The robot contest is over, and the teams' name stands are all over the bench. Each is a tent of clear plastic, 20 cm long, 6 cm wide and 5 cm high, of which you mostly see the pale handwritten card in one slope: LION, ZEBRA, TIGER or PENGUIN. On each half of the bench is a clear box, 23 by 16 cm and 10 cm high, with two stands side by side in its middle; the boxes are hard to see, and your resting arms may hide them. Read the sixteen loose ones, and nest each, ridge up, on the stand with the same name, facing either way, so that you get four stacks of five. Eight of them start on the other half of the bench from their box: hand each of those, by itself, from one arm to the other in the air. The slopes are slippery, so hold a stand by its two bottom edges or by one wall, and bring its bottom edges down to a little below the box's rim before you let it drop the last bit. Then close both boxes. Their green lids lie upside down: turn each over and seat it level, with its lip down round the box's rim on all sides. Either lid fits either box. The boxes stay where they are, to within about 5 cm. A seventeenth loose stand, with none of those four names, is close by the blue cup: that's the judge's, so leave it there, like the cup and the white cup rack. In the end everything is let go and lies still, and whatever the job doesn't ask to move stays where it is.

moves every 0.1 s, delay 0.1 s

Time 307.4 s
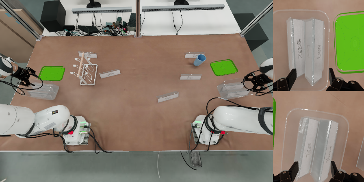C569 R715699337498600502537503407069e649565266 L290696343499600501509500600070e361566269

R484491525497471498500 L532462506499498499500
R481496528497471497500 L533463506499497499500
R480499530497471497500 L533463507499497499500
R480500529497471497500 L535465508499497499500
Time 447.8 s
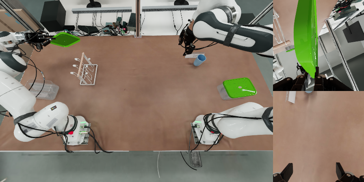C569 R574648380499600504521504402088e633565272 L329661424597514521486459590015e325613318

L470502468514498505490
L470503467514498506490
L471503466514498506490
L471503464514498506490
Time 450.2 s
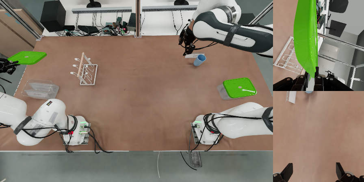C569 R574648380499600504521504402088e633565272 L282661363585520549501407536015e316594287

L504503483
L504503485
L504503485501502502490
L504504485501501503490
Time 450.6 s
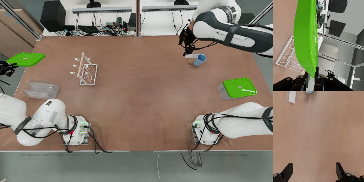C569 R574648380499600504521504402088e632565272 L281661359585519549501406535015e316594285

L504504486501501503490
L505503489
L506503491
L507503493
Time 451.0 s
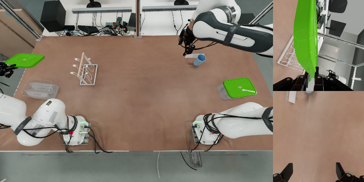C569 R574648380499600504521504402088e632565273 L280661357584520550502406534015e316593284

L507503494
L507503494
L507503495
L506502496
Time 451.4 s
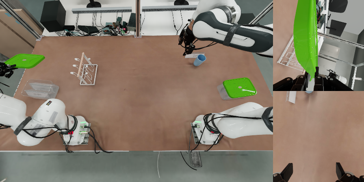C569 R574648380499600504521504402088e632565273 L280662356585520549503406534015e316593284

L504502498
L502501500
L500502501
L499502502
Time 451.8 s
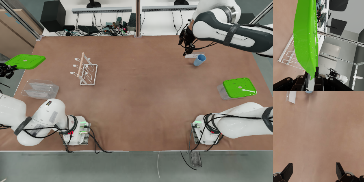C569 R574648380499600504521504402088e632565273 L282661355585520548503406534015e317592284

L499502503
L499502502
hold
hold
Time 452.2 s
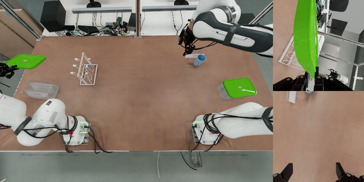C569 R574648380499600504521504402088e632565273 L282662355585521549504406534015e317592284

hold
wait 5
L500509488
L500518476
L500525466
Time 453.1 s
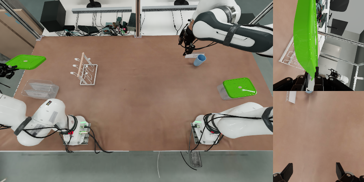C569 R574648380499600504521504402088e632565273 L282663354585522548504406534015e317592283

L499528462
L498529461
L498530461
L498530462501499499490
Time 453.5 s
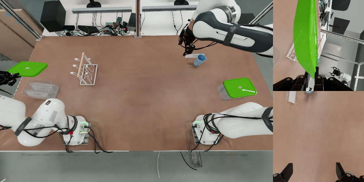C569 R574648380500600504521504402088e632565273 L282671342585521548504406534015e315592280

L499530463
L499531463
L498531463500499500490
L498534468
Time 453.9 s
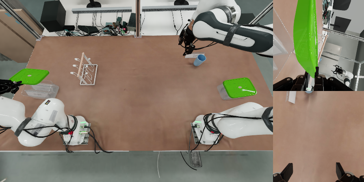C569 R574648380500600504521504402088e632565273 L283679330585521549504406534015e313594278

L498536473
L498539481
L498539488
L497531494
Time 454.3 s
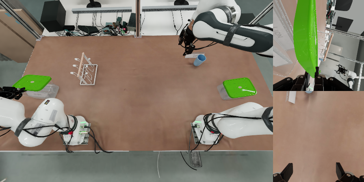C569 R574648380500600504521504402088e632565273 L283689322584521550504406534015e310597276

L496521491
L494513486
L492510483502500500490
L491510482503500500490
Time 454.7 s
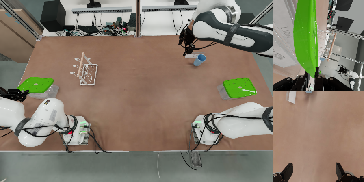C569 R574648380500600504521504402088e632565273 L284696320584520550503406533015e308600277

L492509485
L494511487503501498490
L495512490504502498490
L495512490504502497490
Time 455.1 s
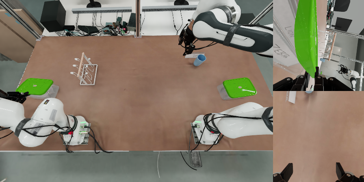C569 R574648380500600504521504402088e632565273 L283697317583519552504404529015e306601275

L495513491505502497490
L495513491505502496490
L495513492504501496490
L495510494502501496490
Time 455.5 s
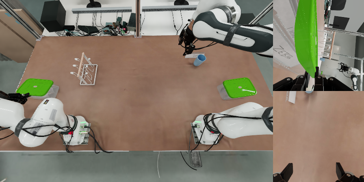C569 R574648380500600504521504402088e632565273 L283700316583516553504403523015e304604274

L495507495501501497490
L495504496500501497490
L496503497
L496502497
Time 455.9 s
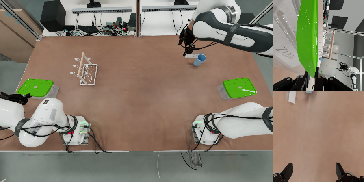C569 R574648380500600504521504402088e632565273 L283701315583515553504402521015e303606274

L496502497
L496502497
L497502497
L498502498
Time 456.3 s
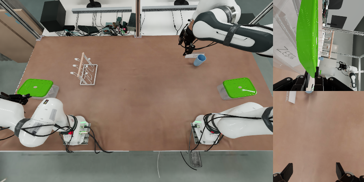C569 R574648380500600504521504402088e632565273 L282702315584513553503402521015e302608274

hold
hold
L500498500
L500498500
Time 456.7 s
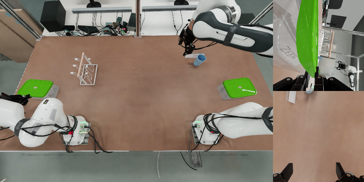C569 R574648380500600504521504402088e632565273 L282703314584512552501402521015e301609274

L500498501
L500498501500500501514
L500498501500500501509
L500498501500500501509
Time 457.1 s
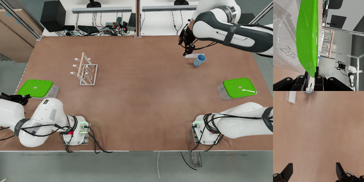C569 R574648380500600504521504402088e632565273 L281702314584512552501402522018e301609274

L501498501
L502498502
L502498502
L502499502
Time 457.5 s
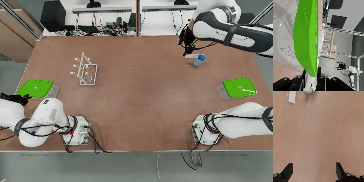C569 R574648380500600504521504402088e632565273 L281702314584513552501402522023e301609274

L502499501
L502500500
L502500500
L502500500
L502500500
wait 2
